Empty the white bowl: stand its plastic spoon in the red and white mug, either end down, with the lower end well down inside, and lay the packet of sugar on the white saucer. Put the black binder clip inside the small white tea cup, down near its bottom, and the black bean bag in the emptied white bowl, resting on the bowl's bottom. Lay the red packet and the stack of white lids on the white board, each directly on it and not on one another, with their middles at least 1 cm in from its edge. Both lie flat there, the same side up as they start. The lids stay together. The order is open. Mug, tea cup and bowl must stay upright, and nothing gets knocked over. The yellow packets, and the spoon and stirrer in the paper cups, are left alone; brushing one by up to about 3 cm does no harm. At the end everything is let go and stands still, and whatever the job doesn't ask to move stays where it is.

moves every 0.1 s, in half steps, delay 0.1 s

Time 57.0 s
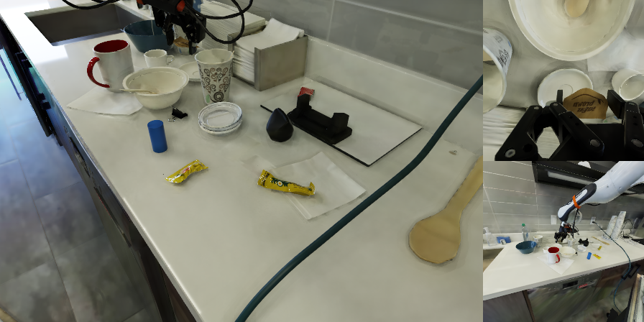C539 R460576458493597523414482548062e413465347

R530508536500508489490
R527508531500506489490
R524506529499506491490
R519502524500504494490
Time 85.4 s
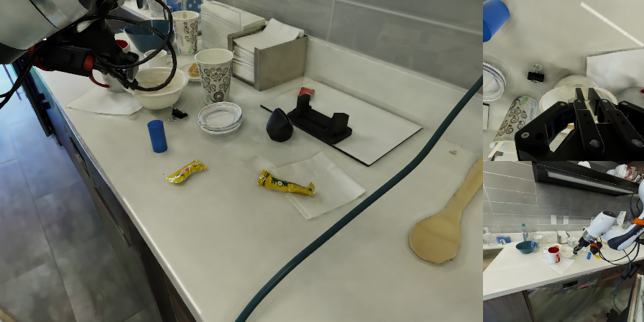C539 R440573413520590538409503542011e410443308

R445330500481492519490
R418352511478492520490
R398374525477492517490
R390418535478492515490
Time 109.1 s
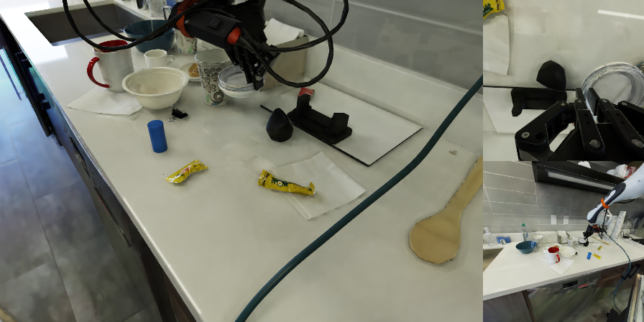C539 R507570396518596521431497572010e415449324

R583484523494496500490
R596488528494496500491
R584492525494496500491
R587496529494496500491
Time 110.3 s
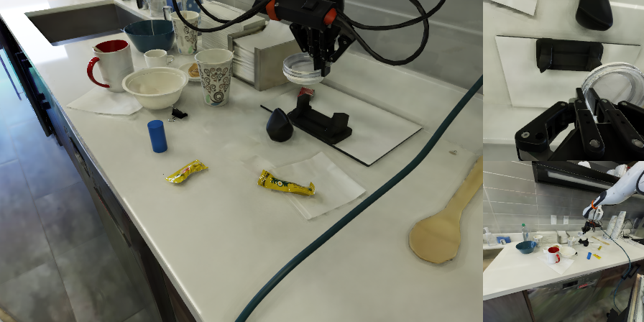C539 R542568403518597519431499573010e431465339

R587516537496494501490
R595522542497494501490
R581518535497494501491
R575534533497494501491
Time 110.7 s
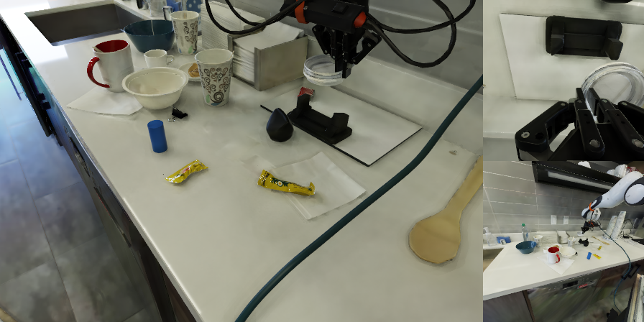C539 R551570406518597519431499573010e438472342

R567546532496494501491
R561552532496494499491
R549544530496494499491
R535542527498494499490
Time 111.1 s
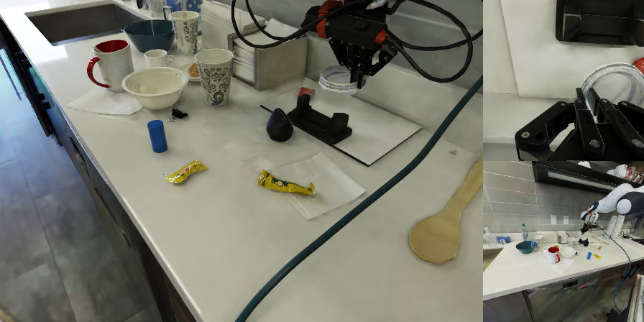C539 R561579408518597518431499573010e446483345

R523534525498494499491
R515528522498494499491
R512520519498494499491
R511516517498494499491
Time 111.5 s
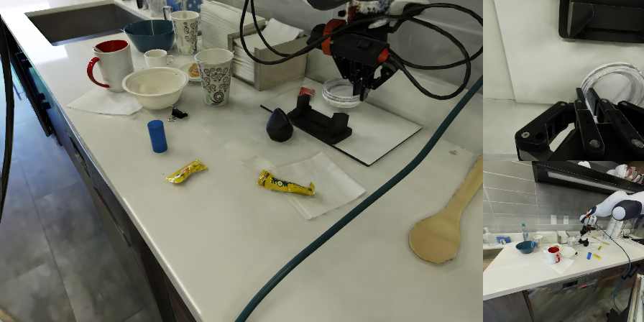C539 R563585409517597517431499573010e449489346

R511508517499494497491
R509508516501494498490
R509508516501494498491
R509508516499494497491
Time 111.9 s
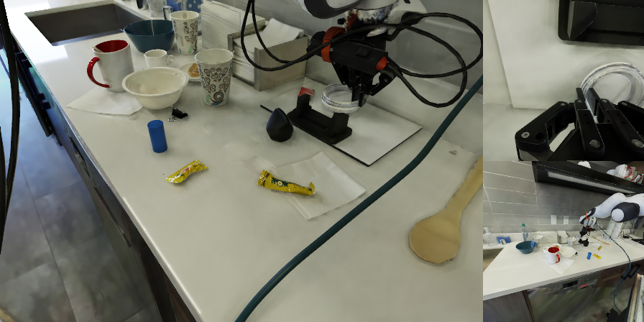C539 R562588409516597517431498573010e450491347

R512508515499494496491
R512502515499494496491
R511498517499494496491
R512496515499494496491
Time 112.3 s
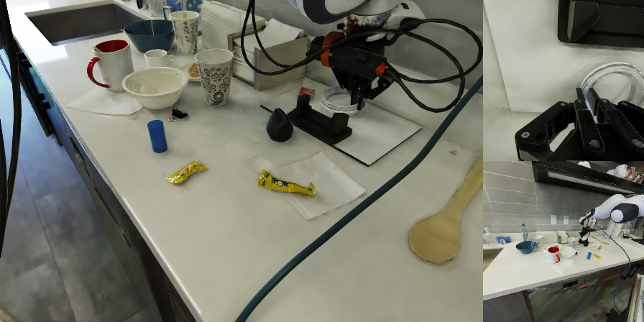C539 R563590409516597517431499573010e450492347

R512494515499494496491
R512494515499494496491
R512494515499494496491
R511496512
R507496509
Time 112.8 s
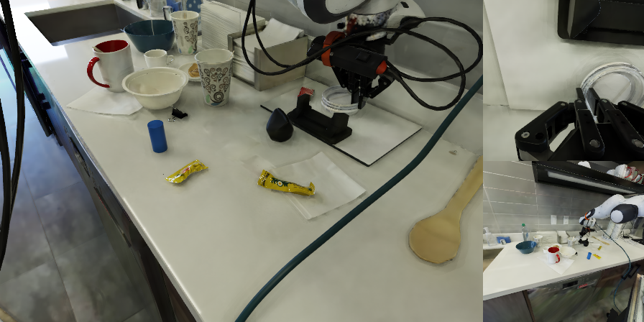C539 R563590410517597518430499571010e451492347

R505498504
hold
hold
R499498496
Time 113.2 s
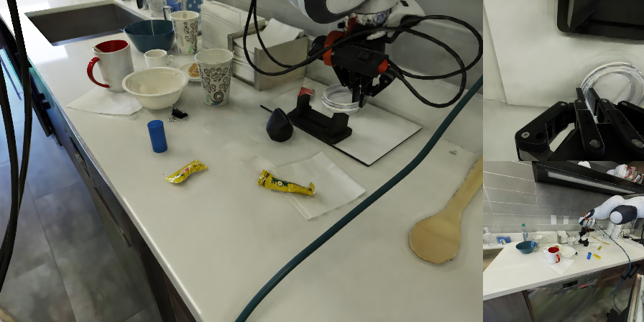C539 R564590411518597518429500570010e451493347

R499498496
hold
R496500499
R496500501
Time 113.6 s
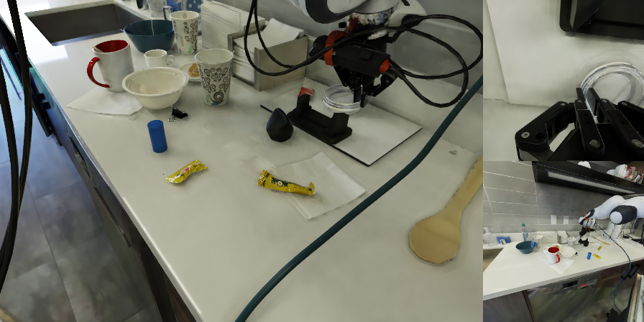C539 R564589411518597518429500571010e451493347

R496500501
R496500501
R496500501
R496500501
R496500499
R496500499
R497500497
R497500497
R497500497
R497500497499500502521
R496500499499500502521
R498500499499500502520
R500498500500502500510
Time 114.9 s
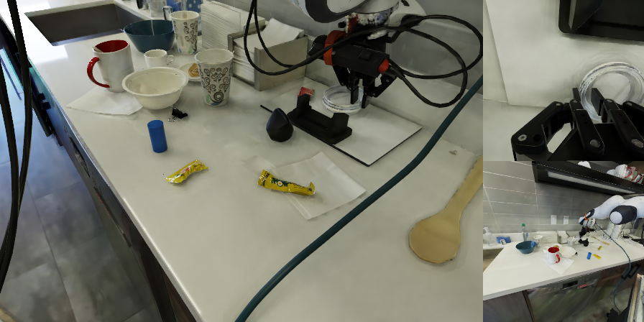C539 R564590411517597517429500571030e451493347

hold
hold
hold
hold
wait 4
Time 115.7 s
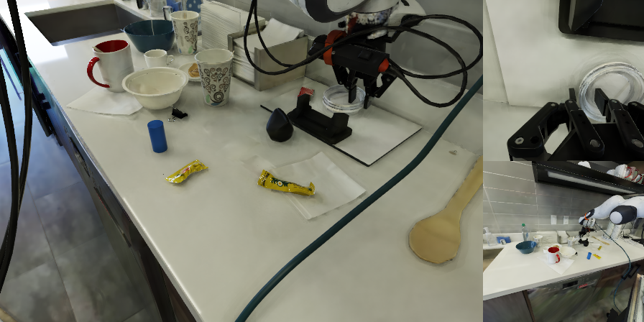C539 R564589411517597517429500571030e451493347

hold
hold
hold
hold
R492472497500498500540
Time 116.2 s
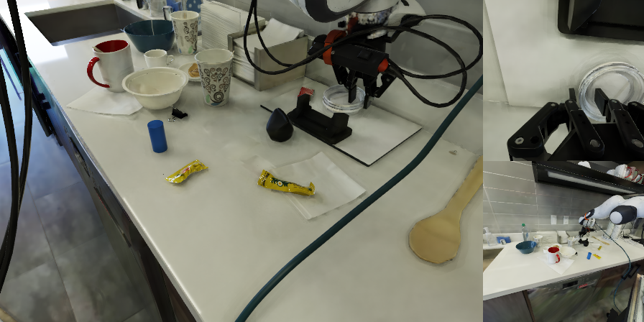C539 R564589411517597517430500571030e450493347

R487442493500496500540
R460436482495488502540
R429442467491480507535
R408458455488472511526
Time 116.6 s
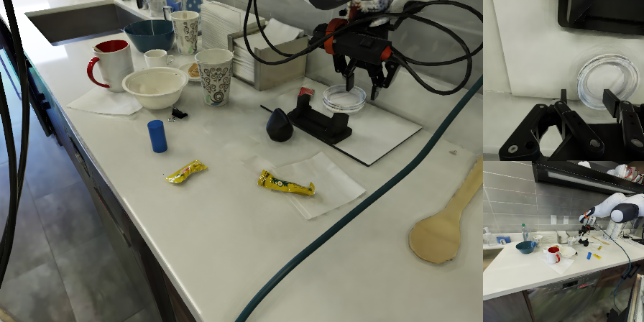C539 R563583411518597518429501570057e449490347

R394470446485468512517
R388478439483466511507
R386482439483464511500
R384484438483464511500
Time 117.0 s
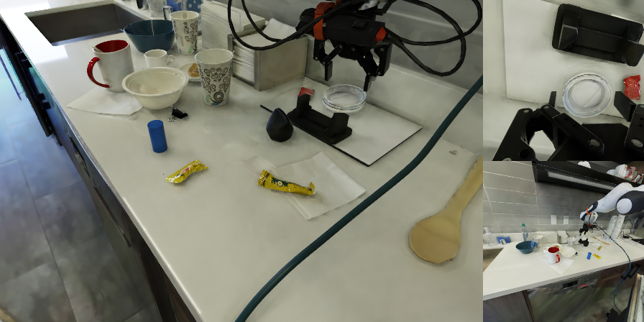C539 R550578406512598513419502559079e441478345

R384484438485464512500
R386482439485464512500
R388484439485464512500
R395486442486466510500
